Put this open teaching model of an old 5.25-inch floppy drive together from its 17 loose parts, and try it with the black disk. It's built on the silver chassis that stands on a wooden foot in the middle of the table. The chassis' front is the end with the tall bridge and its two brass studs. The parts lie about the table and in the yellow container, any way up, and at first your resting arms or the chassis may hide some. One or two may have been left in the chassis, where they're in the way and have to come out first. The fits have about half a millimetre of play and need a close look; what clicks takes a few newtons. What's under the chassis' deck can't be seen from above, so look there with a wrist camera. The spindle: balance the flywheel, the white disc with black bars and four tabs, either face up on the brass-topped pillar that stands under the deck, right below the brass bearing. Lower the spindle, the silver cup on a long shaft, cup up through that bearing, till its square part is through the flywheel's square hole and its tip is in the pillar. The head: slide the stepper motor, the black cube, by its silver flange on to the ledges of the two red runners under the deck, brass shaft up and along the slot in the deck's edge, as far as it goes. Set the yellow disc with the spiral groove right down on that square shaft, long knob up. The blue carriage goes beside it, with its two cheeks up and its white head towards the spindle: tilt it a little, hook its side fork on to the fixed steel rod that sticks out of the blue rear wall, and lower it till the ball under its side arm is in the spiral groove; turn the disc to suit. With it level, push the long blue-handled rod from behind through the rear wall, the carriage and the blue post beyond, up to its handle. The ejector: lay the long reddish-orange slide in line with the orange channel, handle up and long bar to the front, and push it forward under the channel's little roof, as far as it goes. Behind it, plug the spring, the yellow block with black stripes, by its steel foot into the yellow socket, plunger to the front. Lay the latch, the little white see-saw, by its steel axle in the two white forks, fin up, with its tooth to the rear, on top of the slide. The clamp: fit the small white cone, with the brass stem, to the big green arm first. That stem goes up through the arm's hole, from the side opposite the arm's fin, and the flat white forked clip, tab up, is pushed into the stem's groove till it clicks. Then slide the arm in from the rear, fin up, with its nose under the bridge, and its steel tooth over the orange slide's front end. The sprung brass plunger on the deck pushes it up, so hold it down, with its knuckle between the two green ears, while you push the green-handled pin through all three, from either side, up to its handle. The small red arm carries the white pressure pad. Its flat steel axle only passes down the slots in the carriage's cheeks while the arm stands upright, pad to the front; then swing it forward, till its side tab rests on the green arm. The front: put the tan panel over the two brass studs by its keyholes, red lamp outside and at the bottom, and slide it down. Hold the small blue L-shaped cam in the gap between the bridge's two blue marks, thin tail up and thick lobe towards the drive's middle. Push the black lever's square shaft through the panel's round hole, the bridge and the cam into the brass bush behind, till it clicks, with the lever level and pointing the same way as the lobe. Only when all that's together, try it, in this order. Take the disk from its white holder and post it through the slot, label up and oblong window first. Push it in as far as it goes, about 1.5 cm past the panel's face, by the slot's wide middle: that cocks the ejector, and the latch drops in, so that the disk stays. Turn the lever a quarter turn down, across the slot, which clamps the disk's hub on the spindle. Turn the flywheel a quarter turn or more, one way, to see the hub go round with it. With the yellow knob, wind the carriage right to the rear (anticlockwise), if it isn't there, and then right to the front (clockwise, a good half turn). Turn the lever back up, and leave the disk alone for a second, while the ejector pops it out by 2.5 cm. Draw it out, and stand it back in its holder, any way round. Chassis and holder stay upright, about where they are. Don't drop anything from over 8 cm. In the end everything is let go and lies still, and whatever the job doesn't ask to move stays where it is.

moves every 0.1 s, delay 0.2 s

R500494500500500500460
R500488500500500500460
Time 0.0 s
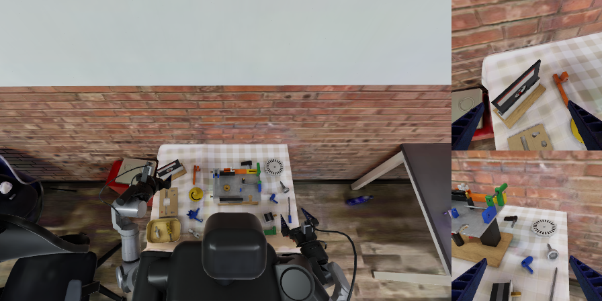C563 R574769308474529592596501527104e590705189 L416770357521558579597498475103e407757245

R499488500500500500460
R500488500500500500461
R500486500500500500474
R499485500500500500489
R499486500
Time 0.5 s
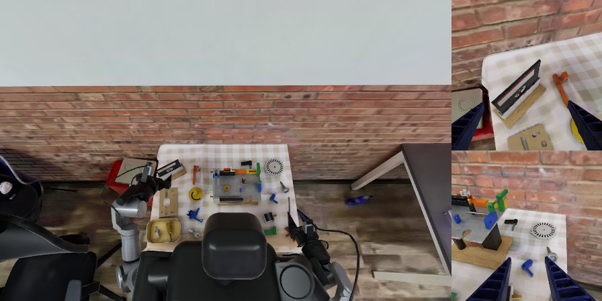C563 R574763308474528592596501527034e590702188 L416770357521558579597498475103e407757245

R500491500
R500496500
hold
hold
hold
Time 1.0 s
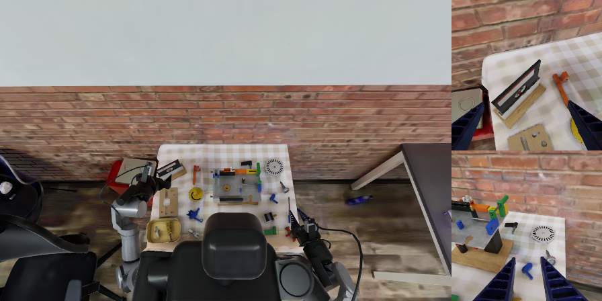C563 R574759308474528592596501527033e590698188 L416770357521558579597498475103e407757245

hold
R502501501e501501501
R509505504499504503500e503506502
R520510509498509507500e504513504
R528515513497512511500e506519506
R536518517496516514500e508524509
R542523519495519517500e509529512
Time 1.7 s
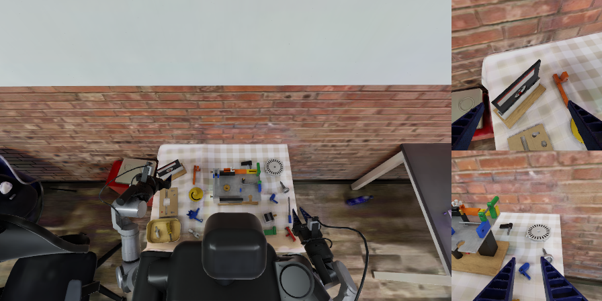C563 R581763312482529594598512515033e592703190 L416770357521558579597498475103e407757245

R544526522495521520500e509533515
R546530524495523523500e510536520
R544533525496525527500e510538524
R541537526496526530500e510538529
R536539528495526531500e510537534
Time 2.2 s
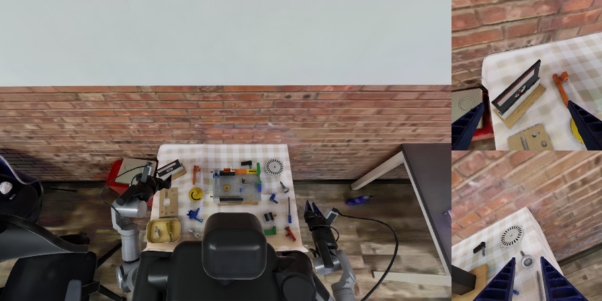C563 R604777323507538592582551473033e597719199 L416770357521558579597498475103e407757245

R528539530494526533500e509536539
R519538532495526535500e508533543
R509536533495526536500e506530546
R499534534493525536500e505526549
R489528536493523535500e503522552
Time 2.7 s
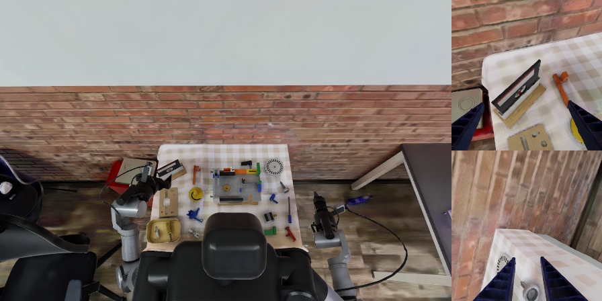C563 R617798338520559579513578439033e600736219 L416770357521558579597498475103e407757245

R480522536492521534500e501517552
R473516534491520533500e500512551
R468508533491518532500e498507550
R464502530490515529500e497503547
R463496527490513526500e496500544
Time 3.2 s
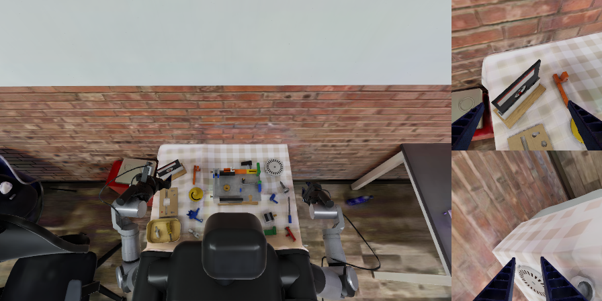C563 R605809355503580560442551436033e601744245 L416770357521558579597498475103e407757245

R463492523490511523500e495498539
R466490519490510520500e495496535
R469488516492508516500e495495529
R475489512494505513500e496495523
R481492508495503509500e497496517
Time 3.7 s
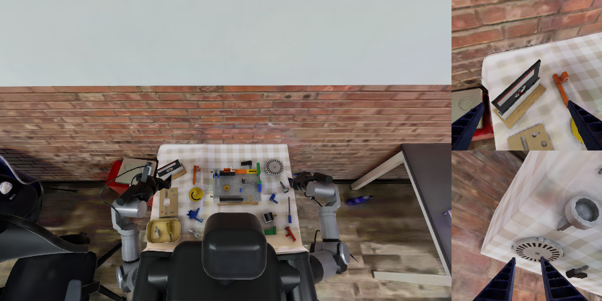C563 R587805365480586546417510446033e599743263 L416770357521558579597498475103e407757245

R489496505497502505500e497498511
R495498502e498499505
hold
hold
hold
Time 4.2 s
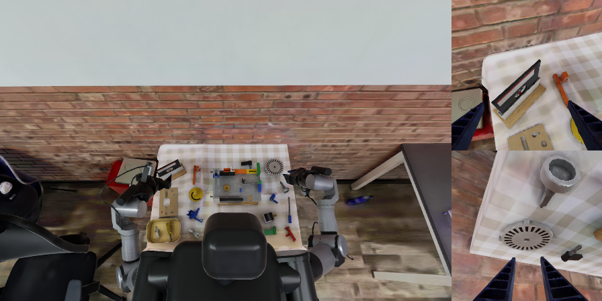C563 R582802367474586543415500448033e597742269 L416770357521558579597498475103e407757245

hold
R499505500
R499508501
R499509501
R500508501
R500505500
R500505501
R500506501
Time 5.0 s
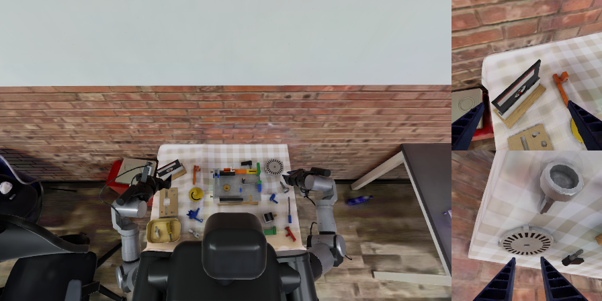C563 R582806367473587543415499448033e596743269 L416770357521558579597498475103e407757245

R499506500
R499504501
R500505501
R500505501
R499505500
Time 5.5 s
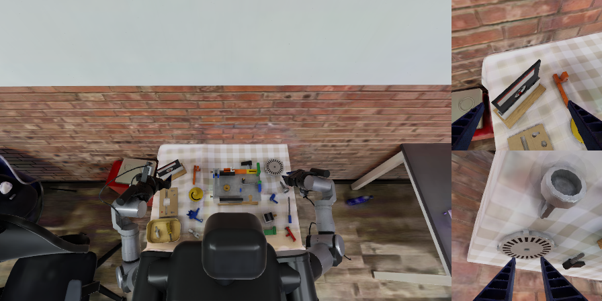C563 R582809367474586543415500448033e596744269 L416770357521558579597498475103e407757245

R499505500
R500505500
R500506500
R500506501
R500505501
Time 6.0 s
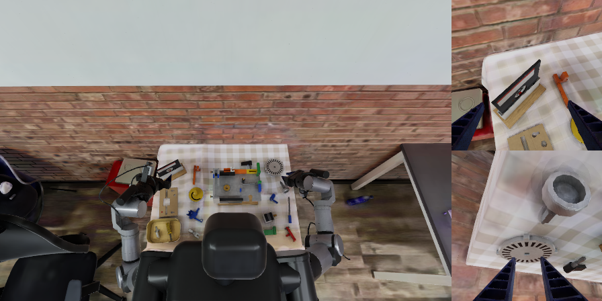C563 R582811367473586543415499448033e595744269 L416770357521558579597498475103e407757245

R500503501
hold
hold
hold
hold
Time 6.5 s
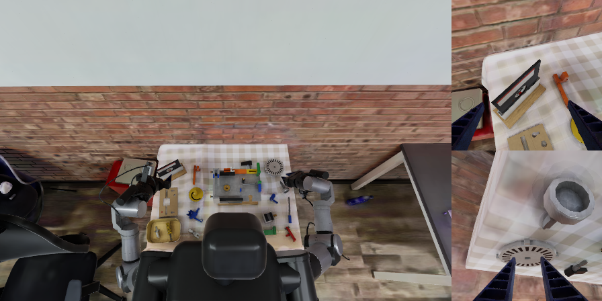C563 R582812367474586543415500448033e594745270 L416770357521558579597498475103e407757245

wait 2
R499503502
R498507504
R498508504
R499505503
R499504503
R498505503
R498506503
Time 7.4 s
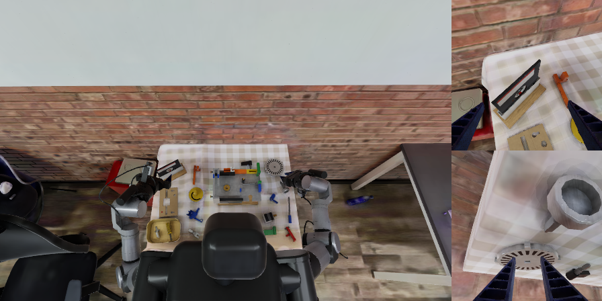C563 R581815369474586543415500448033e593745272 L416770357521558579597498475103e407757245

R499505503
R500504502
R500503501
R499503501
R498503502
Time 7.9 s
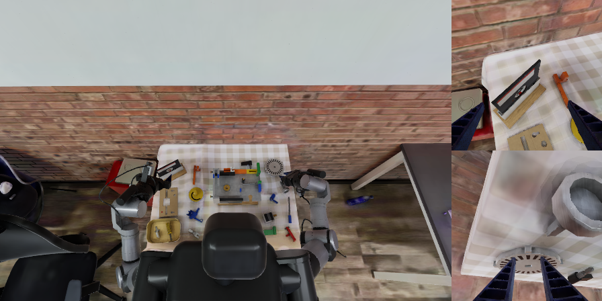C563 R580818370474587543415500448033e591745274 L416770357521558579597498475103e407757245

R499504502
R499504502
R499504502
R499504502
R499503501
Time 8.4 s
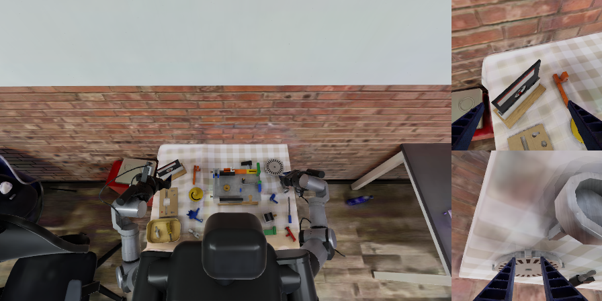C563 R580820371474586543415500448033e590745275 L416770357521558579597498475103e407757245

R499503502
R499503502
R499504502
R499503501500501500467
R499500500499501500467
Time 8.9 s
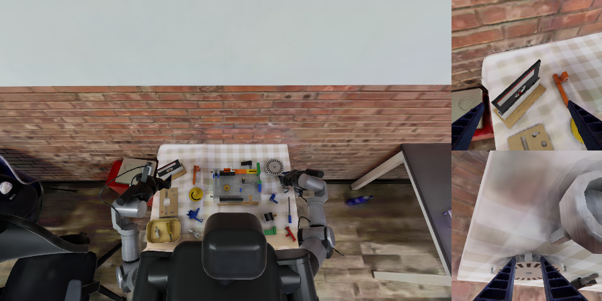C563 R579822372474587543415500448033e589745276 L416770357521558579597498475103e407757245

R499499500500500500481
R500500500500499500492
R500500500500500500492
R501500500500500500492
hold
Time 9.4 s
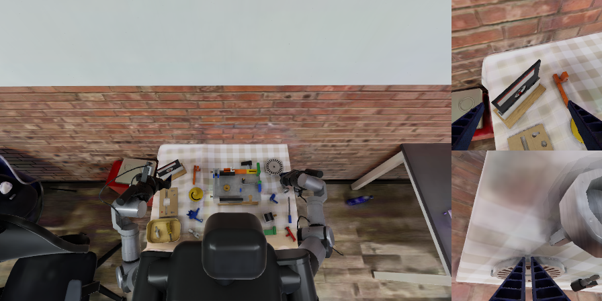C563 R579822373474587543414500449009e588745277 L416770357521558579597498475103e407757245

hold
hold
hold
R500494500 L504498499503500501460
R500488500 L509496497505499503460
R501484501 L512497495505499503460
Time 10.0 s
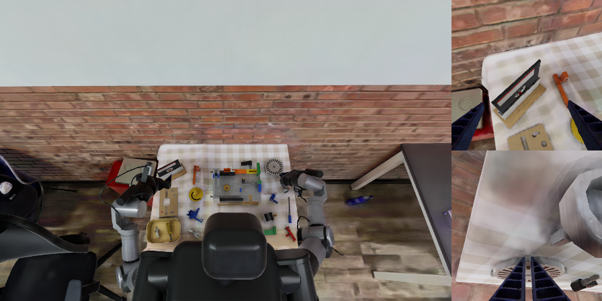C563 R579821372474587542414499448009e589745277 L416770357521557580597500475089e408757244

R501489501 L509497497504500502461
R501489499500498500492 L508497496505500502474
R501487498500495500492 L511495495507500503490
R504484499501494500492 L514495494507500504500
R503484500500494500492 L514495495508500504500
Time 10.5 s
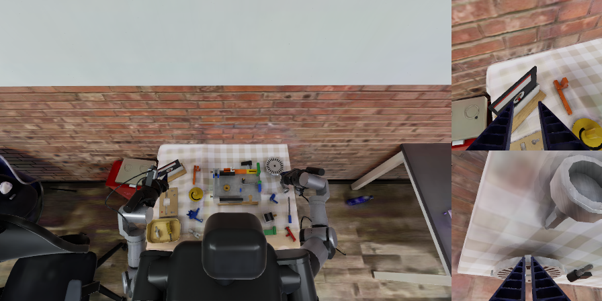C563 R579815371472587541416499445009e591744276 L421767355517549585597508477031e413759238

R502489501500496500492 L510497496505500502500e502499485
R500489501501497500492 L507498496503500502500e495496488
R500487498500496500492 L506497497504501503500
R501483499500494500492 L508497496505501502500
R501483500501494500492 L507497496505500502500
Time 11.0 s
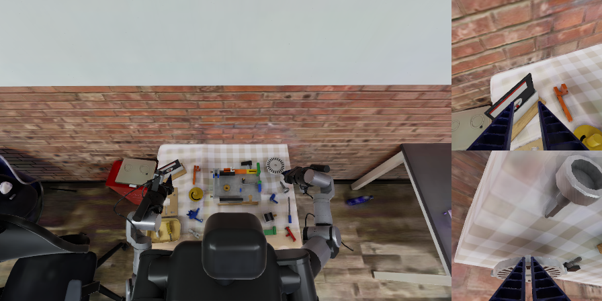C563 R580809370469587538421499438009e594741277 L426765353514541590596515478031e417760231

R501484500501495501492 L508497497504500502500e500497488
R500485499500495501492 L508497497505500503500e496495488
R501484500500495500492 L508498496505501503500
R500484499500495500492 L508499496504501502500
R499484499501496500492 L506497497504501502500
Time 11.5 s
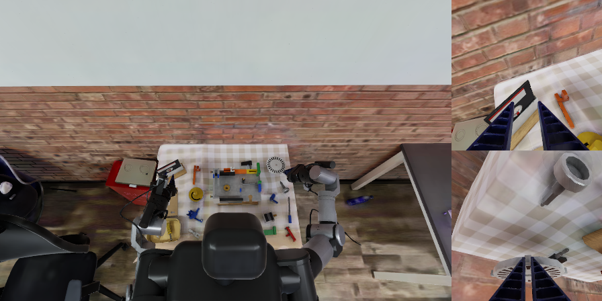C563 R580802369464587534428498430009e596737279 L429763352512533593595522479031e419759225

R499484499501496500492 L506497497504501502500
R498484498500495500492 L506497497504500502500
R498484499500495500492 L507498496504500502500e496495491
R498483500501495500492 L506497496504501502500e492494491
R499484499501495500492 L507498496504502503500
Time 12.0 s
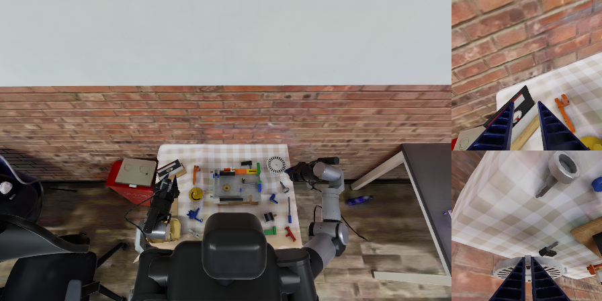C563 R579794368461587531434497425009e598734280 L432761351511526596594528481031e421758221

R499485499501496500492 L506498498504501502500
R497485499500496501492 L505499497503501502500
R496484499500495501492 L504499497503501502500
R497484499501496500492 L505499497504501502500
R498485498501496500492 L505499497504501502500
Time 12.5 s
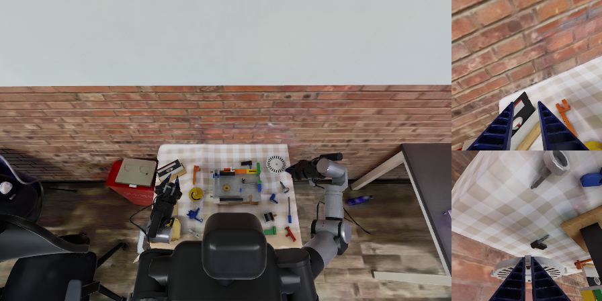C563 R578787366458587527441497419009e599731281 L435760350513520597592534481031e420757217

R497485497500495500492 L505499497503501502500e496496494
R497484498500496500492 L505499497504501502500e496496495
R497485498500496500492 L506499497504501502500
R497486498501496500492 L505500497503501502500
R496486499501496500492 L505499497503501502500
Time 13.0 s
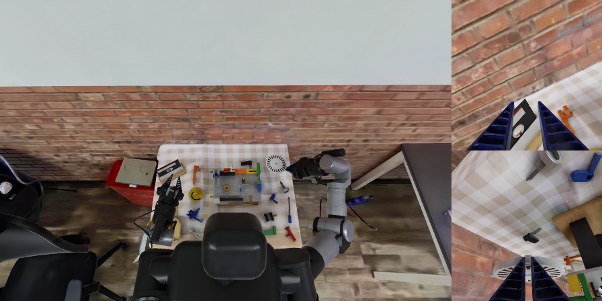C563 R577780364456587524447496415009e600728283 L438758348514512598590539482031e421755214

R495485498500495500492 L504500497503501503500
R495484498501495500492 L504499497504501502500
R496486497501496500492 L504499497504501502500
R495486497500496500492 L505500497503502502500
R495484498500496500492e506486502 L505499497503502502500e496497498
